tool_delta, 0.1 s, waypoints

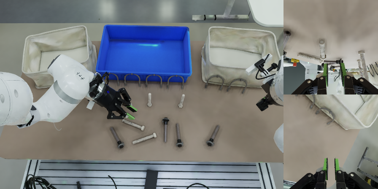R 416 663 360, 24 89 39, 79 -41 45, 16. L -56 800 368, 68 70 -22, 32 -2 95, 28. Camera 853, -2 87 49, 100 2 0

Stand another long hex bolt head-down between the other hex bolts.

R500501500500500500501 L502495499499500500499
